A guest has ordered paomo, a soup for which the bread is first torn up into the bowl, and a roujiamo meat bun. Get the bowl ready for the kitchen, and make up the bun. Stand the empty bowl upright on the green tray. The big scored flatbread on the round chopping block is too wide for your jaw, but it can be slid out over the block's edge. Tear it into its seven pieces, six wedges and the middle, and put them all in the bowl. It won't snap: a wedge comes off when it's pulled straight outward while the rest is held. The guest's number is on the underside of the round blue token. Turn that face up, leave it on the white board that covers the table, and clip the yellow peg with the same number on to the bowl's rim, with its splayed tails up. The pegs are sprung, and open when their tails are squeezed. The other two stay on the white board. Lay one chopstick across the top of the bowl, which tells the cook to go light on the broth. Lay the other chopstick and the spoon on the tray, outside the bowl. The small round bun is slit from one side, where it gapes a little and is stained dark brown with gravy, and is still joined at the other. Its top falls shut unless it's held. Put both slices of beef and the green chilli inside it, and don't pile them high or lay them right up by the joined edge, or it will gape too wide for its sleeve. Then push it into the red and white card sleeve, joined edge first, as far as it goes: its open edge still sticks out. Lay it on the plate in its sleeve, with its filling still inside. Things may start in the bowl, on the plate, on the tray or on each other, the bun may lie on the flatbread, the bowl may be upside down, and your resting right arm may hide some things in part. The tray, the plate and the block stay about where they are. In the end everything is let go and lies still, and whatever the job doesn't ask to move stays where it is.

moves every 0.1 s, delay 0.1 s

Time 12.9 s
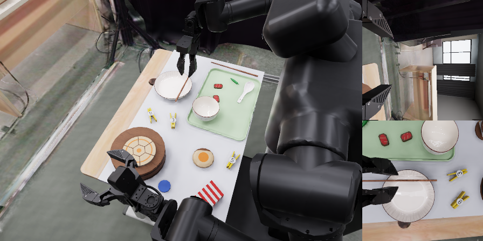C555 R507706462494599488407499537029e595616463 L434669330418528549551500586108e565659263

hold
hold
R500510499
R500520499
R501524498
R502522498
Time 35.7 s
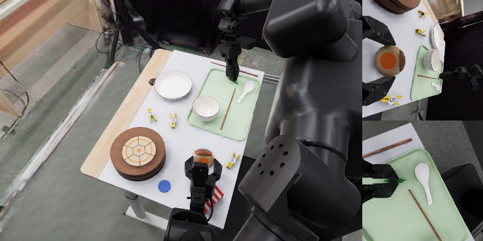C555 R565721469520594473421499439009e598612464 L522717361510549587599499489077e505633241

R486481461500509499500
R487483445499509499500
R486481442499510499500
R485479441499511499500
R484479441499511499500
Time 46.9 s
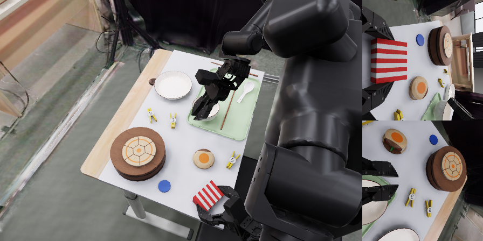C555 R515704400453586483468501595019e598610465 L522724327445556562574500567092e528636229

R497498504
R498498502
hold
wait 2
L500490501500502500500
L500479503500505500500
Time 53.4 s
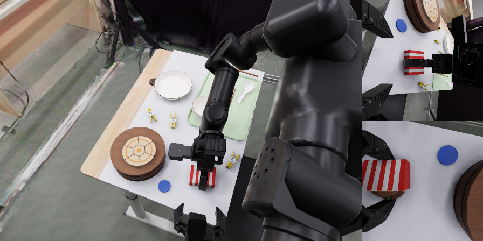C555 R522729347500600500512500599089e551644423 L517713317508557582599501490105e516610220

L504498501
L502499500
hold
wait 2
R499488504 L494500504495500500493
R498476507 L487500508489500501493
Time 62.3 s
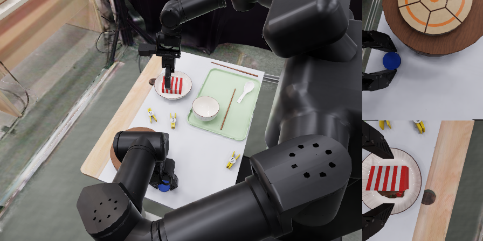C555 R489719459500600500510500599105e551606456 L485726336500600500599500489045e478614271

R501477498499500500500 L500475500502500500500
R502470483491501502494 L501465510512501498500
R505469469483503504494 L506462515520503496500
R510475459478503506487 L509467517525504495500
R512480454475504507490 L514474518527504493500
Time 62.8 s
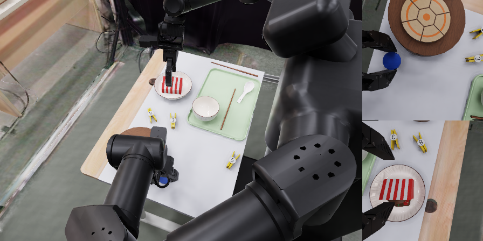C555 R490707450496598483512517598100e558602460 L486712341504598521599498487045e480608258

R514484450473504506486 L515478515527504492500
R515486451473503505490 L515479515527504492500
R515486450474503506486 L515480515527503492500
R515486450474504506490 L512481515527503493500e522515480
R517486450473504505491 L512483513527503493500e516519490
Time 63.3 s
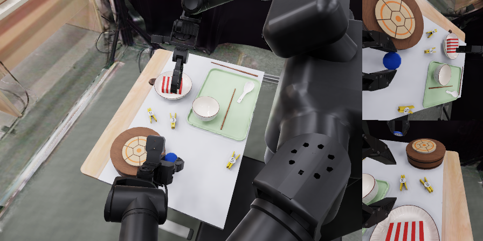C555 R495697423482577439513563577081e573603465 L493699352519573566597495477045e492608239

R517486450473504505495 L511482514527503492500
R517486450474503505495 L510483514527503493500
R517486449473503505500 L510483516527503493500
R517487449473503505500 L510485514525504493500
R519489449473503504500 L509485514524503494500
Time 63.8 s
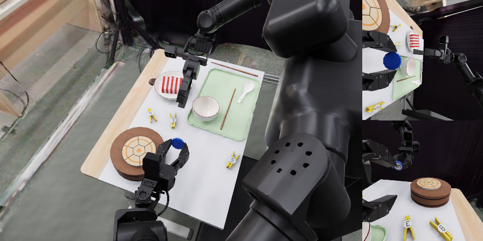C555 R500687397469536412506593536072e581608466 L499686361532527591595497468045e496621241

R517490449475503503500 L507489511519502495500
R515491451478503503500 L506493508514502496500
R507495459486501502500 L502497504507501498500e509518510
R501500466494500500500 Le506508501
R498499482
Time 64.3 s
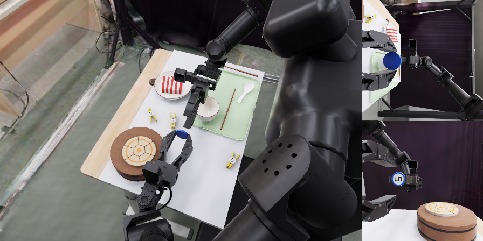C555 R505682375464502407500600502072e582618462 L502681366536500593593499464045e498635252

R501499494
hold
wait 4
R498499492
R495497483
R494496479
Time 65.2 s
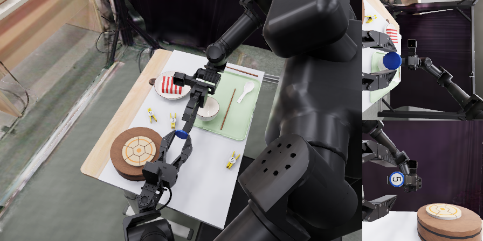C555 R504682370463501407500600501072e581620461 L502681366536500593593499464045e498635252

R494497482
R496498487
R497498489
R498499493499500500467
R499499496499500500467
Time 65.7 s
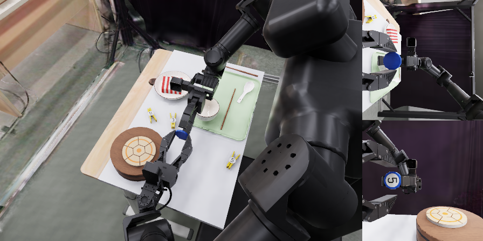C555 R501681363464500407500600500065e579622459 L502681366536500593593499464045e498635252

R500499499500500500474
R500499500500500500490
R500500500500500500494
R500500500500500500494
R499500500500500500494 L500500500500500500526
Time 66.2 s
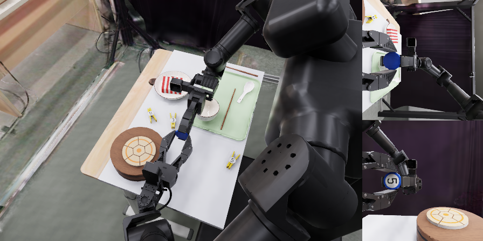C555 R501681363464500407500600500045e579622459 L502681366536500593593499464045e498635252

R499500500500500500504 L499500500500500500526
L500500500500500500520
R500499499 L500500500500500500508
R504501510502500499500 L495501488501498498500
R508503520504499499500 L490502477501497496500
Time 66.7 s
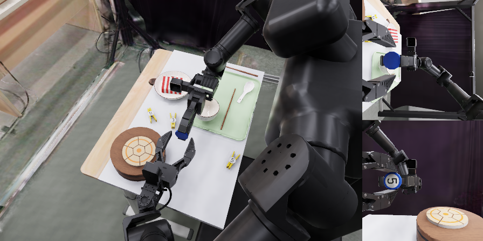C555 R502681364464501407501600501045e579622459 L501681365536499593593499464070e499635251

R506511516512500496500 L489509477500492488494
R504517505519500493500 L491510485500488480494
R504516498522499492500 L496514487501487475490
R502517497525499491500 L497515487501486474493
R502516496525500491500 L498515488501485474490
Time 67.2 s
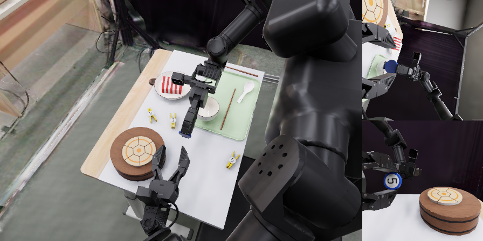C555 R504691369466534412513594532045e582616463 L494685356515490598594471482063e505638247

R502515495524499492500 L497514488502485473492
R502517495524499492500 L497514487502486473489
R501517493524499491500 L497513488502486474492e522504487
R503517492524499491500 L495512488502485474493e522503487
R503517492524498491500 L493513488502485474500
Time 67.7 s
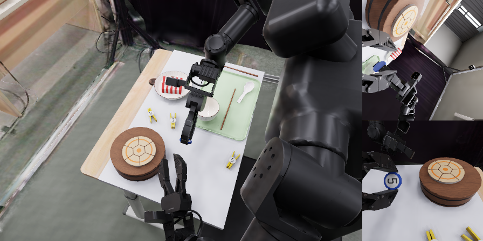C555 R505703369476577440529564571045e575616461 L491692349482488598571430504049e515641242

R504518492524498491500 L494513488501485474500
R502518491524499491500 L494512489501485474500
R503519492524499491500 L495512489502485473500
R502520493523499491500 L494512489502485474500
R501520493519499493500 L495511489502486475495
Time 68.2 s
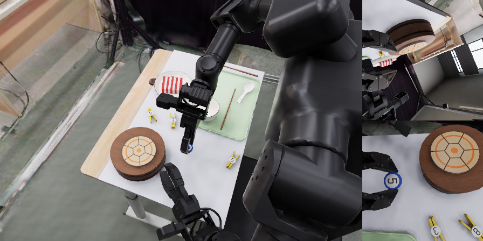C555 R507713368493598482536520591045e556624449 L486700343452502588527405517046e522641236

R501520494516499494500 L495511490502486476495
R500522498509499497500 L492510497502489480500e509499495
R499524498 L489509503502491485500e507503499
R502520502 L485508510501494492500
R503515500e495499496 L485507519501498497500
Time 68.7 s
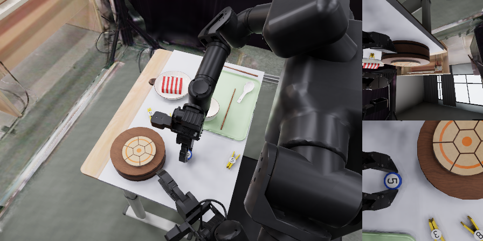C555 R507724367500600500536500593045e546630436 L481707341439521576488402516042e525640234

R501508500500500500516e494496497 L489504512
R499502502501500500516 L495501503
R499500501501500500512
R500500500500500500505
hold
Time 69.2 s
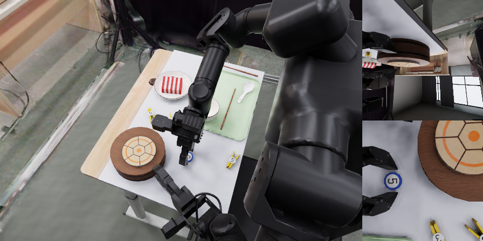C555 R507726367500600500536500593059e544629436 L478707344438520576487402516042e524642237

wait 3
R499488501500498500500
R498476501500497500500
R487471503500488501500
R479472504500479501500
R472474508500474501500
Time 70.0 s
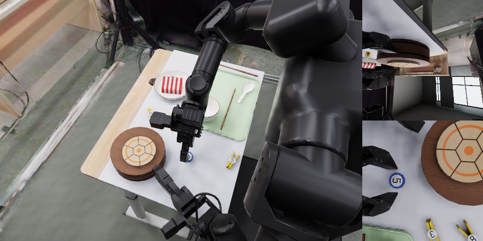C555 R506718367501600500523500597060e542624437 L478708344438520576487402516042e524642237

R470476509500472501500
R470479511501473502500
R471480510501473502500
R471485510501472501500
R470489511501472501500
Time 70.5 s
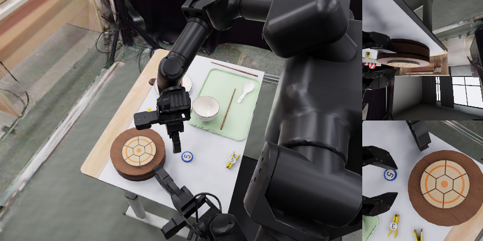C555 R494707371501600498472502596060e531610434 L478708344438521576487402516042e524642237

R472494511502472501505
R473496510502472502505
R473496507501472501500
R473496507500473501500
R473496507500473501500
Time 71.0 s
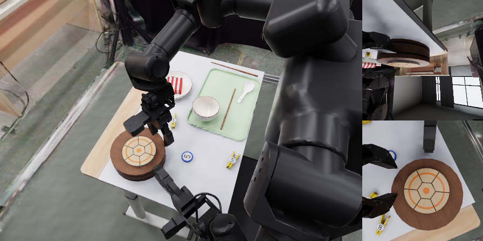C555 R481706375501600499427501569064e523600425 L478708344438521576487402516042e524642237

R476498509501472501500
R476498508502471501500
R477498511502471501500
R476498512502471501500
R476499513502471501500e500494501
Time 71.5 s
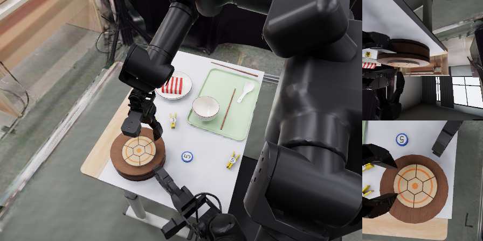C555 R468705378501600498403501523064e520590421 L478708344438521576487402516042e524642237

R476500512501474501500e501502503
R480501510500477500500
R484502509501481500500
R485500507501485501500
R491500504501492501500e501507502
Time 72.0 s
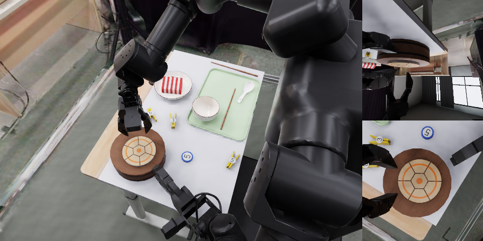C555 R458704382500600499402500480064e520589421 L478708344438521576487402516042e524642237

R497501503e502507503
R501501498
hold
hold
hold
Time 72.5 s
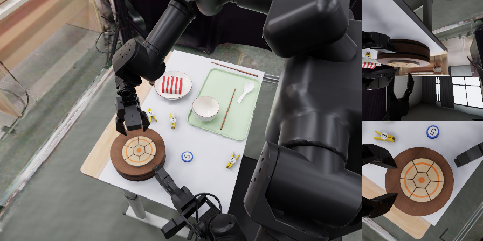C555 R457704383500600500403500475064e520591421 L478708344438521576487402516042e524642237

hold
R499511500 L495500505
R498522501 L491500510
R505522496 L492499508
R510517491e502517500 L496499503
R514509484e503513502
R519504477
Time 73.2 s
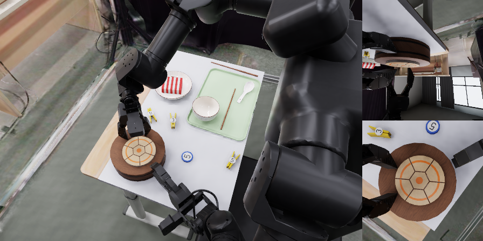C555 R458712381499600501403499476064e520596420 L477708347439521576487402516042e523643239

R519500476
R518500476
R517500476
R517500476e502510499
R518500477e502512500
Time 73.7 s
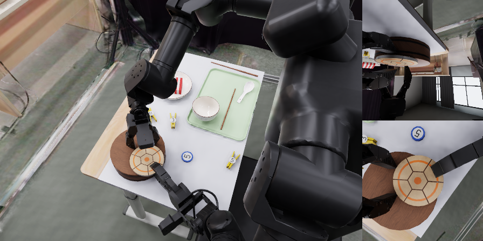C555 R466712371499600501403499476064e520598419 L476708347438521576487402516042e523643239

R520501476
R511500485
R505500492
R501501498
hold
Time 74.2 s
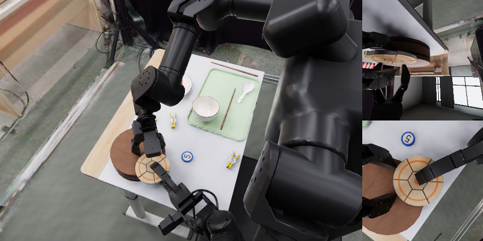C555 R471712365499600500403500475064e520600419 L476708347438521576487402516042e523643239

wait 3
R500499500 L500500500500500500489
R498497502 L501501500500500500489
R498497502 L501501500500500500462
R498498502 L500501500500500500467
R498499502e503506504 L500500500500500500478
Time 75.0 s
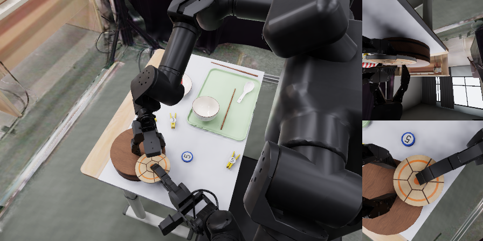C555 R471712365500600500403500475065e520600419 L476708347438520576487402516016e523644239

Re503507504 L501504499499500498492
L501504499499500498492
L501504499499500499492
L501504499
L501504499
L501504499
L501504499
R499489504499500500500 L502494503500501497492
R497479508 L504484507501501495492
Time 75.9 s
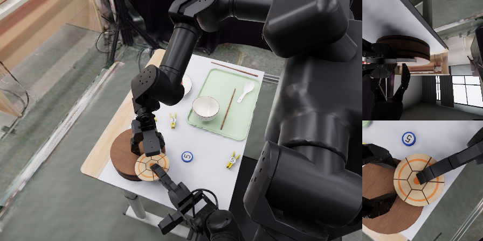C555 R471711365500600500403500475065e522601422 L476707347438520576487402516009e523643239

R502472521494501503493 L509482524506503489492
R511472531489500506493 L513483540510505483492
R520475544486501507487 L513481550512506480492
R525475546484501508490 L513480554513506478492
R527477549484501507485 L513480555514506478492e501513516
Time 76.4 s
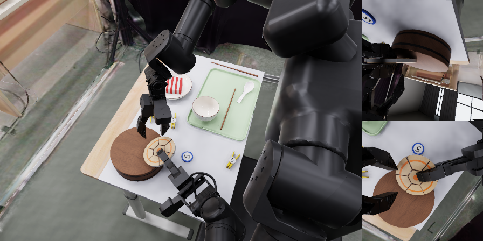C555 R476698378491598483404487476055e536595444 L483703363452529583459409508009e520643240

R528479550484501507489 L513480554514505478492e504516519
R527479550484501508490 L512483551513504478492
R528479551484502507494 L512484552513505478492
R527479550484502507495 L510484549512505480492
R525480552485502508500 L509485545511505481492e517521528
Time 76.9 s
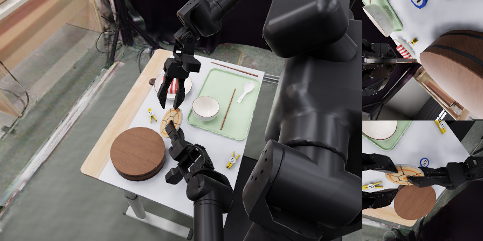C555 R491686401478586454407467482040e574592467 L492697390473526593424435496009e521651251

R525483549486502507500 L506488535509503485492e524520525
R523485547486502506500 L503492525507501488492
R514497528490502504500 L499495513503500494492
R505509513494502502500 L497495505e516507506
R503508500497500500500 L497496501e516505502
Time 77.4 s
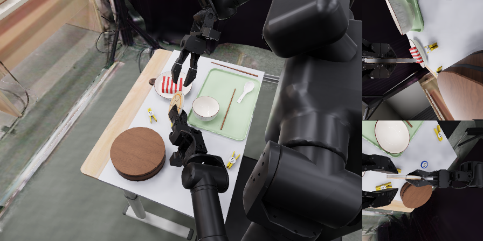C555 R500678420468570436412453493037e593593469 L496693404484521596412453495009e526658261

R502505501 L499497499
L498497499
L498496500
L498496500
L499496500
L499496500
L499496500
L498496500
L498496500
L499496500
L499497500
L499497501
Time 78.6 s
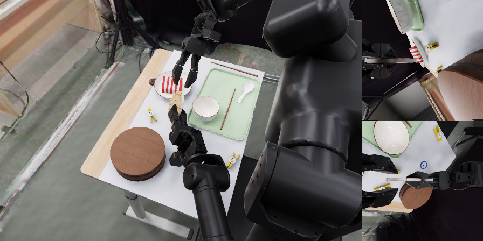C555 R501680420468569435412454494037e592594469 L496693404483521596411454495009e530659262

L499498500
L499498500
L499498500
L499498500
L499498500
L499498500
L499498500
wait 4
R497507494
R495514487
R496519483
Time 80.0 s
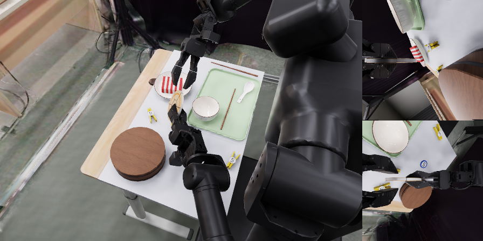C555 R499681418467569435412453494037e590594469 L495693404483520596412454494009e530659262

R497520483
R499512489499500500463
R501505497500500500463
R501502502500500500473
R500501502500500500492
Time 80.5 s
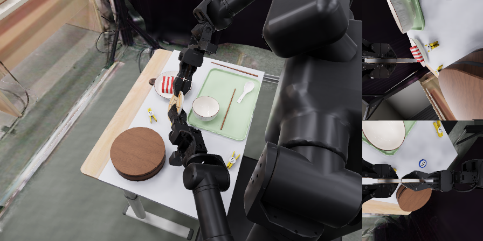C555 R498687413468568435412453494009e586596469 L495692404483520596412454494009e530659262

R500501502500500500492
R500501501500500500492
R500501502
R500501502
R500501502
R500501502
R500501502
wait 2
R503496507
R505490514
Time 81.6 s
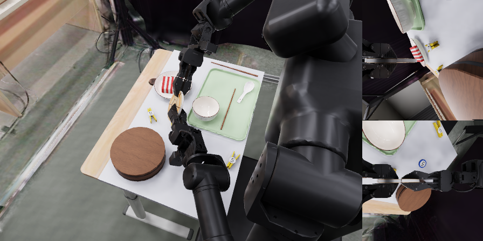C555 R498687413468568434412453494009e586596469 L496692404483520596412454494009e530659262

R506486519 L499502500
R505486523 L496506497
R516498519508507498492 L493511494
R527511516515513496492 L490516492496498500492
R539516496516514495492 L497504497
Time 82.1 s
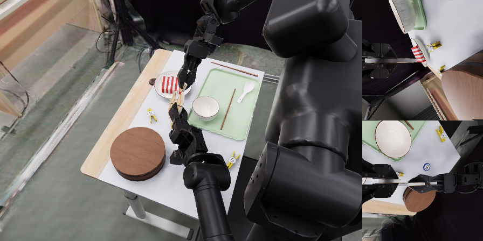C555 R504685421466574442410456496009e596593469 L496692405483520597412454494009e530659262

R541519485516514494492
R541521482515513494492
R540522481515512494492
R530523482510509495492
R520522482505505496492
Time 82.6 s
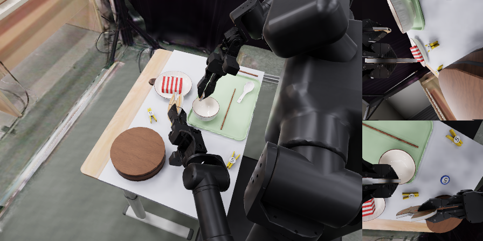C555 R523697419464591477407465508009e614592466 L495692404483520596412454494009e530659262

R509524489503502498492
R502524490
R500526494
R498526496
R498526495
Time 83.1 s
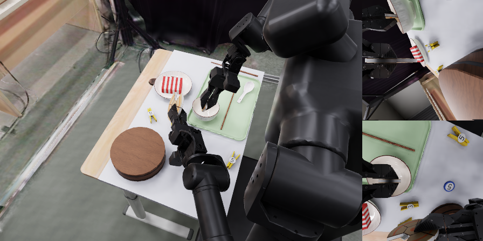C555 R525710416465592482406467511009e603596468 L495692404483520596412454494009e530659262

R498525495
R500515496500499499514
R501505498500499499514
R500500498500500500512
R500499498500500500505
